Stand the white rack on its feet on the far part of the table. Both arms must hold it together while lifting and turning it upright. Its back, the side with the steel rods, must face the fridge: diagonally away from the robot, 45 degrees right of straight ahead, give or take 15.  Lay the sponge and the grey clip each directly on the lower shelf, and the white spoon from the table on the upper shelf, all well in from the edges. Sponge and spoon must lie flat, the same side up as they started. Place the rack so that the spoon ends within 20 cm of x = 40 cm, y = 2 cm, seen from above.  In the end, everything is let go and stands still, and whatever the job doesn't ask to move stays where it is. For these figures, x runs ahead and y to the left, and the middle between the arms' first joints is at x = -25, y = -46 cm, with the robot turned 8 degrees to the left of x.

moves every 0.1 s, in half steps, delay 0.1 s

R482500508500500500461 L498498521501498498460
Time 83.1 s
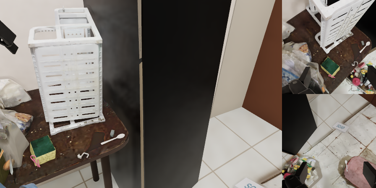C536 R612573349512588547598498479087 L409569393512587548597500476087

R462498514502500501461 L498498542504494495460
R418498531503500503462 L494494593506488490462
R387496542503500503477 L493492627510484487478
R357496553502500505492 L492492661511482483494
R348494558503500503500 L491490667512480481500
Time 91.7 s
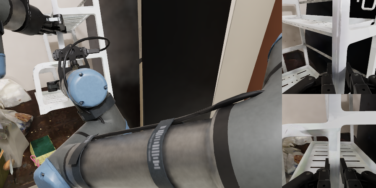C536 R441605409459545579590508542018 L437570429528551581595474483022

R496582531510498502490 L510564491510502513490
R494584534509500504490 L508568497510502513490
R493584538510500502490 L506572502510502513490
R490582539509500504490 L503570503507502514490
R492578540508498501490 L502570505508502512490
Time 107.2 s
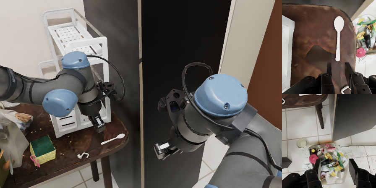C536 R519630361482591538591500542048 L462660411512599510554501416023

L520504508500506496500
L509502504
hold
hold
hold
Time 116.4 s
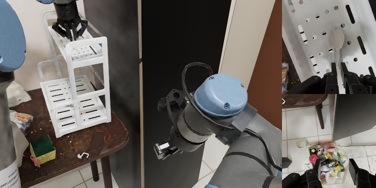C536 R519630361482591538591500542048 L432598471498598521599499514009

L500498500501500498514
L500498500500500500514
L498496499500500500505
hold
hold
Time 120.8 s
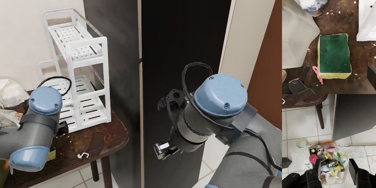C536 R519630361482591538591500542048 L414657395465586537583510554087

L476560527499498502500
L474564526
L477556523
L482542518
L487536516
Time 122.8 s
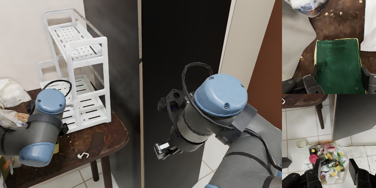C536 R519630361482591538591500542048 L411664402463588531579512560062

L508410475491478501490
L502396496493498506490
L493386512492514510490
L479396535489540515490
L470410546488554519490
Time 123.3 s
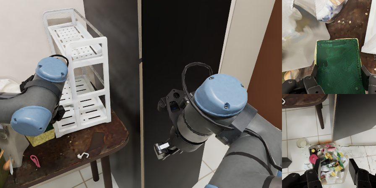C536 R519630361482591538591500542048 L411643399459588523575518564062

L462440556485566520490
L459452561483570519490
L459476563482574518490
L460488566482574518490
L464502567480576516490
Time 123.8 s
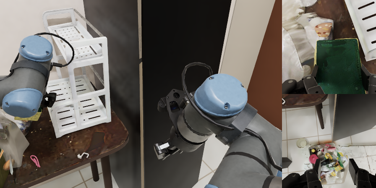C536 R519630361482591538591500542048 L403631412461586534592536515062

L466508571479578515490
L470520572479580515490
L472526573480580516490
L476534573480580516490
L480534574480580516490
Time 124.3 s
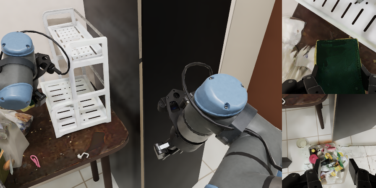C536 R519630361482591538591500542048 L396635428474588540577544454062

L485540578480578518490
L486542581481578520490
L492546588482574523490
L496548594482572523490
L507548603487560521490
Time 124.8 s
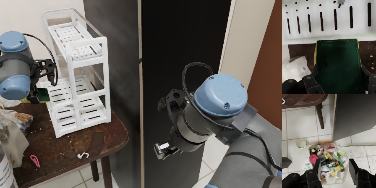C536 R519630361482591538591500542048 L393644446485591539529542414062

L517548606489550515490
L531542608499522502490
L537538609505502489490
L546532597514478471490
L545528590518466462490
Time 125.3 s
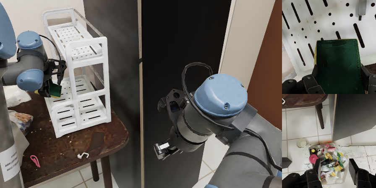C536 R519630361482591538591500542048 L398653470491591540507541409062

L544522572516456457490
L539520562512456455490
L535518545507458457490
L530518538506458459490
L522516531501462466490
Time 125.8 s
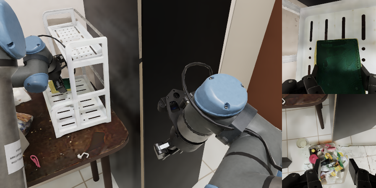C536 R519630361482591538591500542048 L407657484506587549548540422062

L520516526498464469490
L518516520496468472490
L517516516495470474490
L516518513495474476490
L516518513496478479490
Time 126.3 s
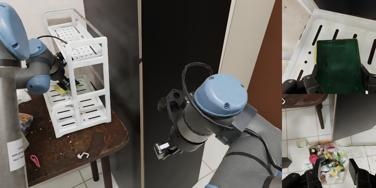C536 R519630361482591538591500542048 L412661489513586550575525438062

L510526508496486488490
L503530503499496497490
L500522500
L500512500
L501504498500500500525
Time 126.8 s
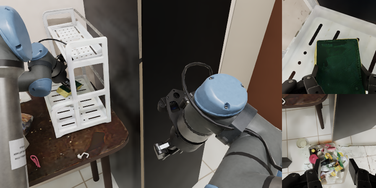C536 R519630361482591538591500542048 L413665491515586550580519444062

L501504498500500500525
L501502498500500500525
L500500500500500500519
L500500500500500500506
hold
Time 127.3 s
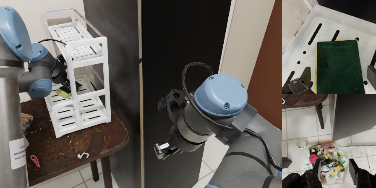C536 R519630361482591538591500542048 L413665491515586550580519444087

hold
L500486496
L499470491
L492466482494500498500
L483470478488500497500
L464488466474498489500
L453494461467498486500
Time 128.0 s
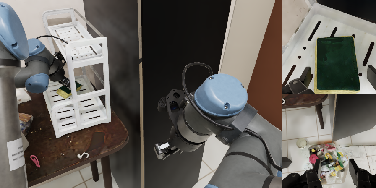C536 R519630361482591538591500542048 L411662487516588545581514443087

L438482461472498480500
L434464466483500478500
L430436480506500490500
L435422490521502502500
L448422500530500517500
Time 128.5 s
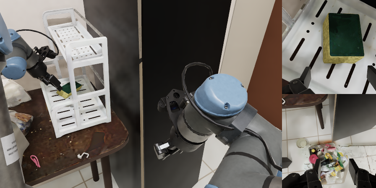C536 R519630361482591538591500542048 L398655479527591533581497442087

L457432504528500520500
L472452506522498520500
L479462504517500516500
L490480502508500508500
L497488501
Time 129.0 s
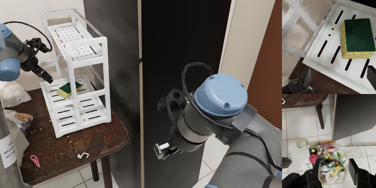C536 R519630361482591538591500542048 L390644480515586548581518443087

L500494500
L500494500
L500494500
L500496500
hold
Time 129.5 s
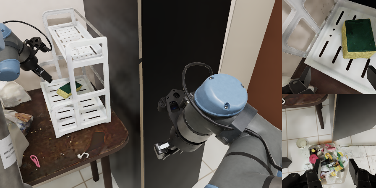C536 R519630361482591538591500542048 L390643480515586549580518443087

hold
hold
hold
hold
hold
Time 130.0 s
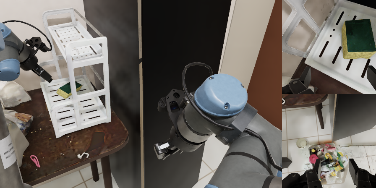C536 R519630361482591538591500542048 L390643480515586549580519443087

hold
hold
hold
hold
hold
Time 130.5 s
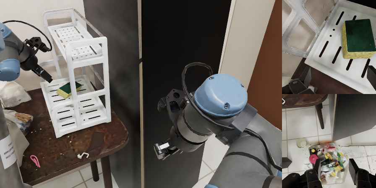C536 R519630361482591538591500542048 L390643480515586549580519443087

hold
hold
hold
hold
hold
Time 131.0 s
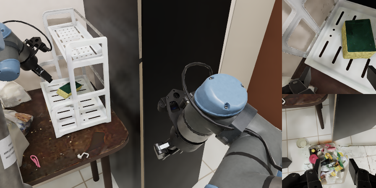C536 R519630361482591538591500542048 L390643480515586549580519443087

done
